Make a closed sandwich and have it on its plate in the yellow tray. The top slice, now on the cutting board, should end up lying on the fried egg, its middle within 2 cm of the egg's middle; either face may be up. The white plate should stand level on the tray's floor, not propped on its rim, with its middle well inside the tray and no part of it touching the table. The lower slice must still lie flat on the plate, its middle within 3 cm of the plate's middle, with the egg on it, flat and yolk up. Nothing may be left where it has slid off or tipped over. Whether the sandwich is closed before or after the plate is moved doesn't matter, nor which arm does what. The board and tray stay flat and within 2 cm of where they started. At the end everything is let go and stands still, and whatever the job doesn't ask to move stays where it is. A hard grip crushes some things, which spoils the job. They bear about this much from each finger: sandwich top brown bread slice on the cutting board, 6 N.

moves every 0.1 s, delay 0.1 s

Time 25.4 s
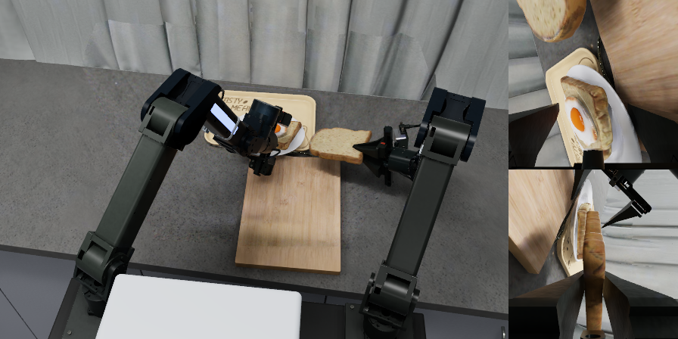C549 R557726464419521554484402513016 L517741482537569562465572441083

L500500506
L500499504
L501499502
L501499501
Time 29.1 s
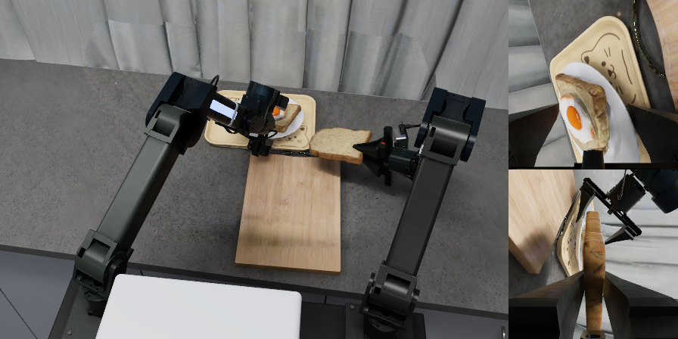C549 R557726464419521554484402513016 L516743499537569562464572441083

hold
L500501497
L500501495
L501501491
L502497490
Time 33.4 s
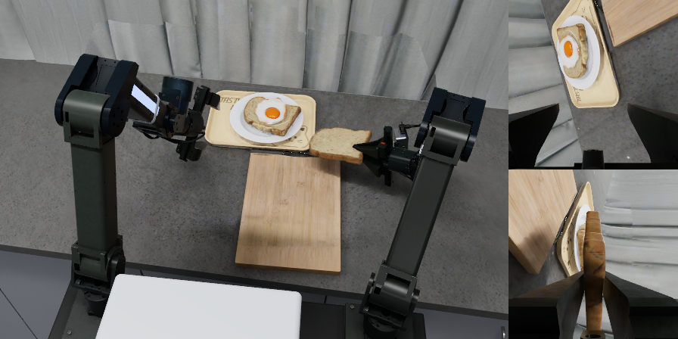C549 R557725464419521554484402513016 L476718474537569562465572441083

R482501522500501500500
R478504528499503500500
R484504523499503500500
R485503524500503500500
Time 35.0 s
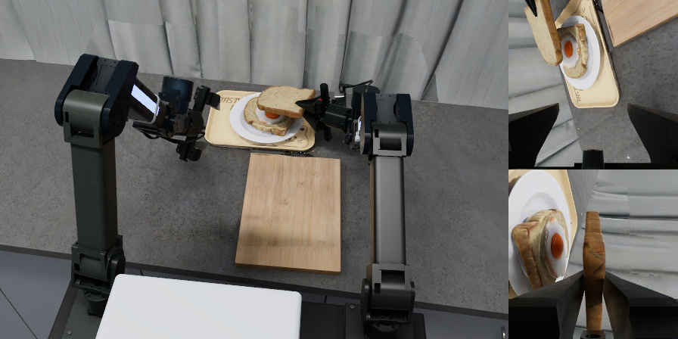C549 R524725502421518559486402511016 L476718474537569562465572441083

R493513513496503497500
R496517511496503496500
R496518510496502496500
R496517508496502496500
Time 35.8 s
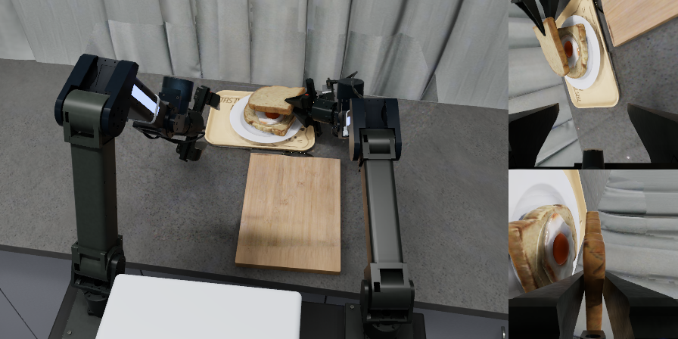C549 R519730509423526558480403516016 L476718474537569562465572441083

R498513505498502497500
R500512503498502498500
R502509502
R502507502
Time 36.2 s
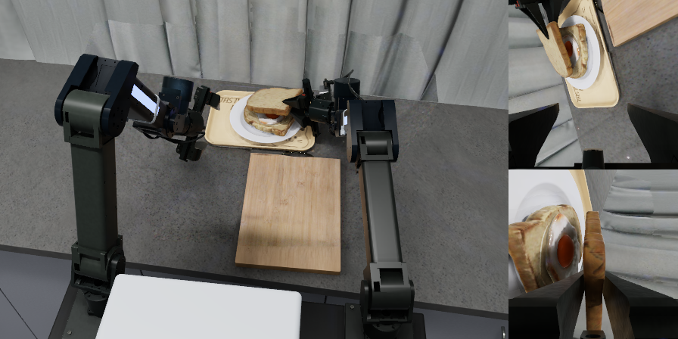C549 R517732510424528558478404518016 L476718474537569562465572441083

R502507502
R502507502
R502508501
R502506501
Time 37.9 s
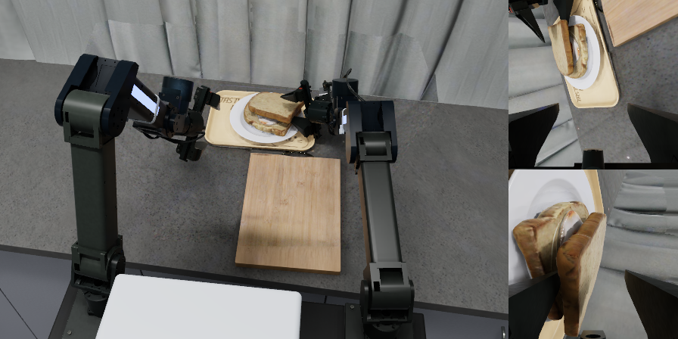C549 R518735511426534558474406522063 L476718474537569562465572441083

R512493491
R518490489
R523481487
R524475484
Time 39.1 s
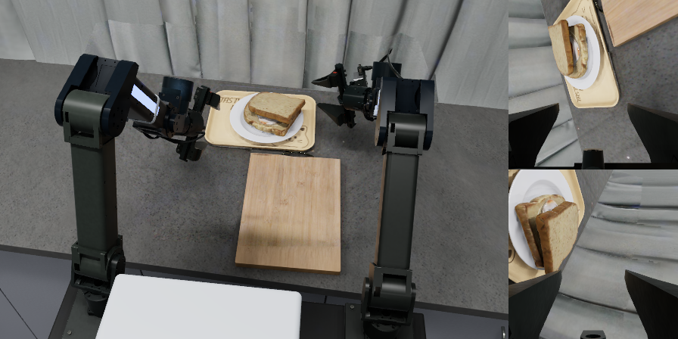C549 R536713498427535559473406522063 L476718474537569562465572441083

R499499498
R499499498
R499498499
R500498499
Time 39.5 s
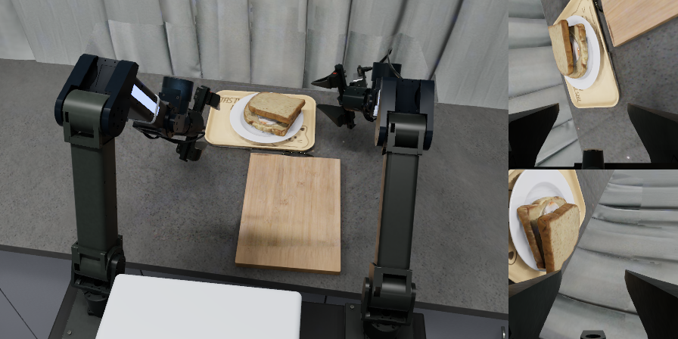C549 R536713498426535558473406522063 L476718474537569562465572441083

hold
hold
hold
hold
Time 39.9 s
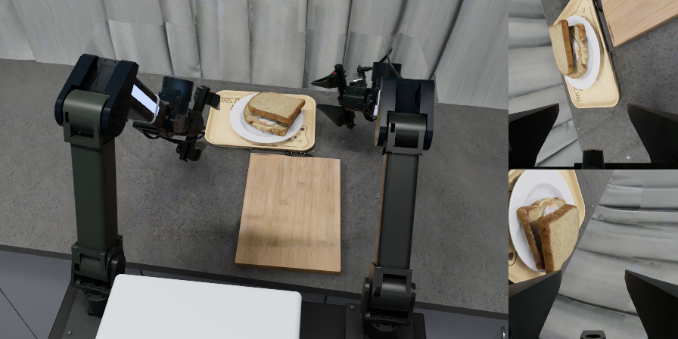C549 R535713498426535558473406522063 L476718474537569562465572441083

hold
hold
hold
hold
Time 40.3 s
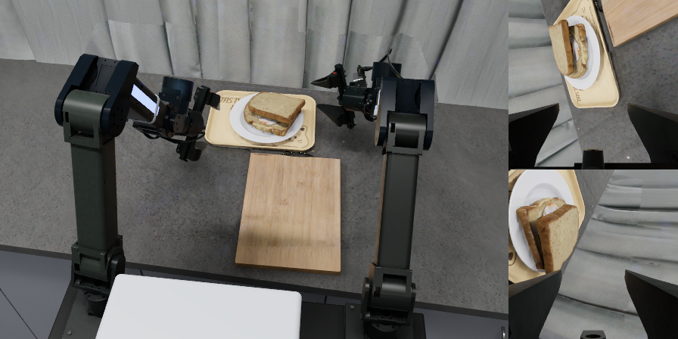C549 R535712498426534558473406522063 L476718474537569562465572441083

hold
hold
hold
hold
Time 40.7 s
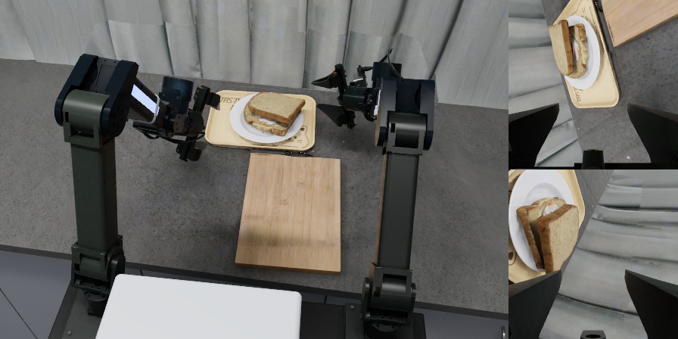C549 R536712498426534558473406522063 L476718474537569562465572441083

hold
hold
hold
hold
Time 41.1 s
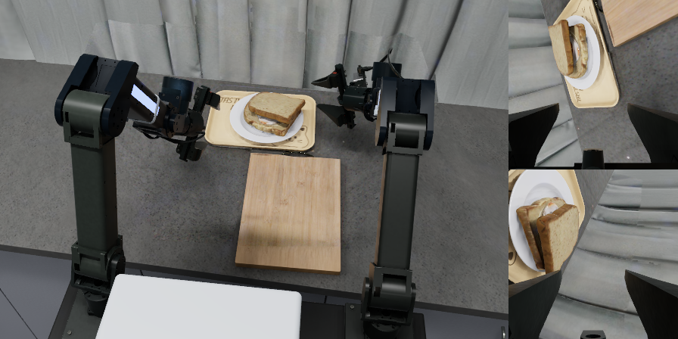C549 R536712498426534558474406522063 L476718474537569562465572441083

done
